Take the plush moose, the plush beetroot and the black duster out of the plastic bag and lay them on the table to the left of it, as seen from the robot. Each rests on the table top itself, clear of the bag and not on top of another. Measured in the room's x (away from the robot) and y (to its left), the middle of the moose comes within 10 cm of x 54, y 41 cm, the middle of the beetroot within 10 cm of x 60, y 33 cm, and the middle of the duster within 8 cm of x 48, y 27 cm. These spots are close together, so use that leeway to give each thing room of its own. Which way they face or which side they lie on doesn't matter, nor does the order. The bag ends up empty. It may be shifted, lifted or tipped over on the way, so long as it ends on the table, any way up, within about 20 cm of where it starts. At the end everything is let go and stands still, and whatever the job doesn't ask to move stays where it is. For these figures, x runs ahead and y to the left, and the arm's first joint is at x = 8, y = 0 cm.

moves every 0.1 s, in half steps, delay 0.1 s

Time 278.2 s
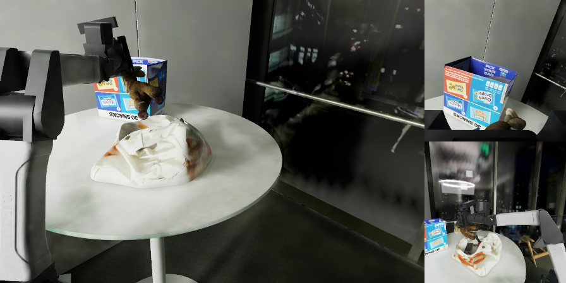C525 R437544474491503600597477509039

R499508502
R499508502
R501508503
R501508503
R499508502
R499508502
R470510504493498506490
R441512504486496511490
R412512505482492516490
R425510509489494515490
R427524515486494516490
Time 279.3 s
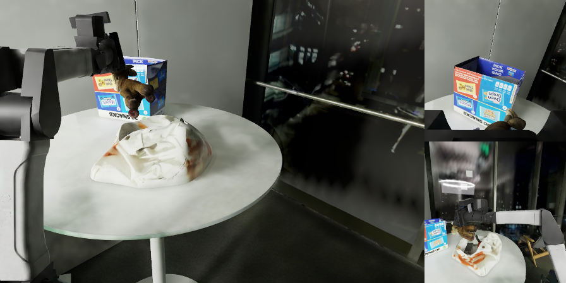C525 R427540472486506599597482515039

R431548516476498518490
R418554520471498520490
R431548516480498515490
R427542515482498516490
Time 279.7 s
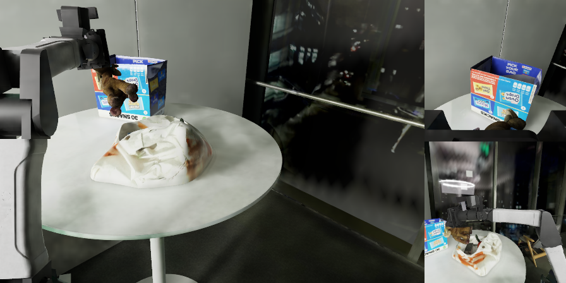C525 R418542473483513598598489519039

R428544513479498517490
R415544516476498518490
R432546515483498514490
R431556512482498511490
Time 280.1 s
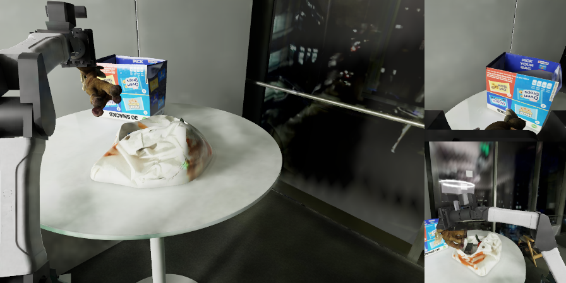C525 R404543473478519596597498523039

R430566509479500512490
R419572509477500511490
R434566509481500509490
R436574506480502506490
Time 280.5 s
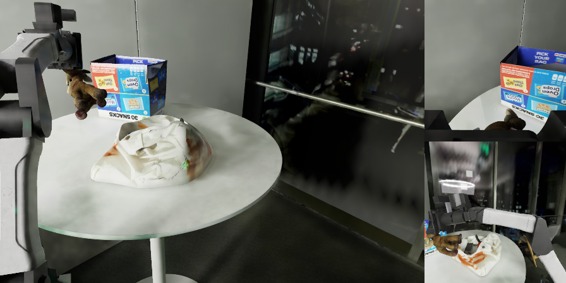C525 R395546473475524594597503525039

R438580505480504504490
R431588501479504503490
R444580503481502502490
R443586500481502502490
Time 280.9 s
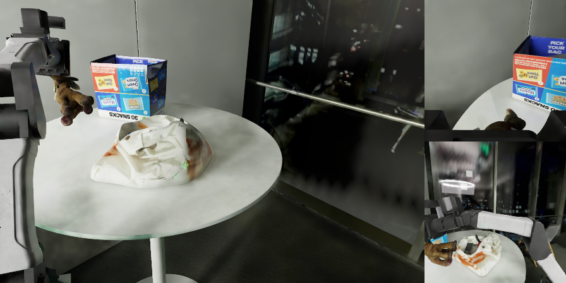C525 R386552472474529592597507525039

R445590501481504502490
R436596499479504502490
R445590499482504501490
R444598498480502500490
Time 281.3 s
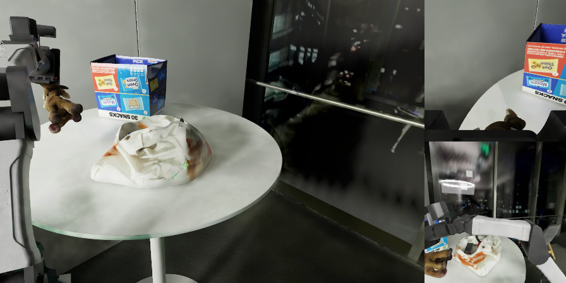C525 R377559471473533591596509525039

R449596496479504497490
R448600498479504497490
R454592499481504498490
R466588497481504498490
